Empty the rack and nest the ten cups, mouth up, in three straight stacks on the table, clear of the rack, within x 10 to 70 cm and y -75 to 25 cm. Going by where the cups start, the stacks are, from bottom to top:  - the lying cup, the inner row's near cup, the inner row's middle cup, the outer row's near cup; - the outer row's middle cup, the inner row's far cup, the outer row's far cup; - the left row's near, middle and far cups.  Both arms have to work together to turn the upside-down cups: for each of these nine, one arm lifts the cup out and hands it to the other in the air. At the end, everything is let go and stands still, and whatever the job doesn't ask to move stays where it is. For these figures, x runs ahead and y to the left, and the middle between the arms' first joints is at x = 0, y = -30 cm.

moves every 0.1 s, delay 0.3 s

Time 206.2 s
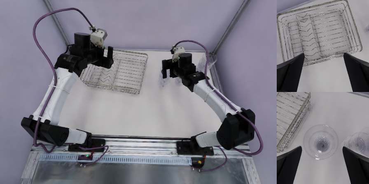C561 R545667387475550583596502528089 L456645380533552579592500462082

R544480455505520501500
R536492465501517500500
R522506479498511500500
R511514489495507499500
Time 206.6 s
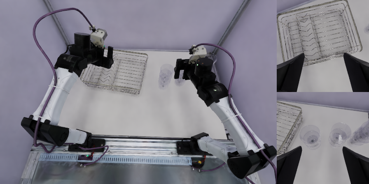C561 R559644371489532594599500511089 L456645380533552579592500462082

R504516495495504500500
R501515496495503500500
R500513497496502501500
R499512497497502501500
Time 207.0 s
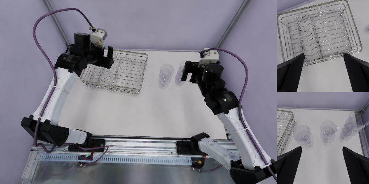C561 R567640365499529596600500501089 L456645380533552579592500462082

R499511498
R499507498
R500502499
hold
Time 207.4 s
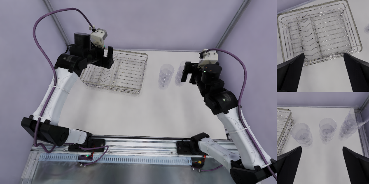C561 R567642364501531595600500499089 L456645380533552579592500462082

R500498500
R500498500
R500498500
R500498500
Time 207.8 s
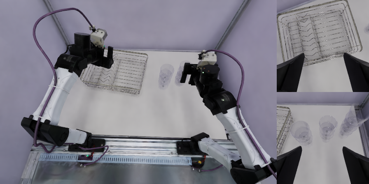C561 R567644364502533594600501498089 L456645380533552579592500462082

hold
hold
hold
hold
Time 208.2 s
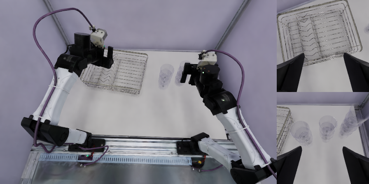C561 R567644364502533595600501498089 L456645380533552579592500462082

hold
hold
hold
hold
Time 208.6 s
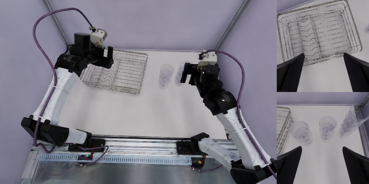C561 R567644364502532595600501498089 L456645380533552579592500462082

hold
hold
hold
hold
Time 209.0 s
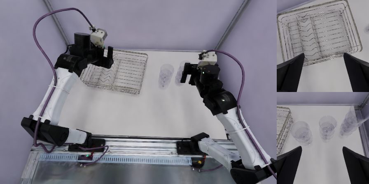C561 R567644364502532595600501498089 L456645380533552579592500462082

done
